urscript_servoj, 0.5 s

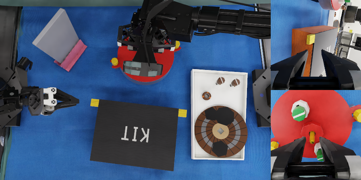R joints -16 24 -7 -1 71 -102, 127 -23 126, 1 1 -100, 9 100 1, 25. L joints -27 -21 77 -54 -42 -60, -28 183 115, 11 -87 -48, 6 -48 87, 25. Camera -141 -7 792, 21 2 -98, 1 -100 -2
servoj([-0.2715, 0.4231, -0.1147, -0.0195, 1.2469, -1.7829]) # right
rq_move(161) # right
servoj([-0.4648, -0.3654, 1.3519, -0.9433, -0.7389, -1.0515]) # left
rq_move(163) # left

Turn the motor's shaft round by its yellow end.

servoj([-0.2720, 0.4348, -0.1149, -0.0214, 1.2465, -1.7859]) # right
rq_move(162) # right
servoj([-0.5218, -0.4638, 1.3124, -1.1599, -0.7024, -0.8406]) # left
rq_move(159) # left
